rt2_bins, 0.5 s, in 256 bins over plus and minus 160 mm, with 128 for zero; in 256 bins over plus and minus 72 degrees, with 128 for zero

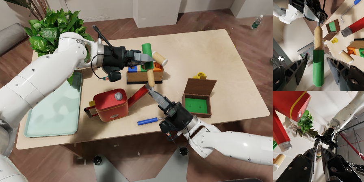R 394 -24 257, 68 68 26, -52 20 83, 9. L 487 -9 318, 5 -94 -34, 47 32 -82, 52. Camera 93 63 817, 48 -4 -88, -8 -100 0

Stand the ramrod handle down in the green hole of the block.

0 139 129 130 130 138 132 255 126 145 132 129 131 130 90
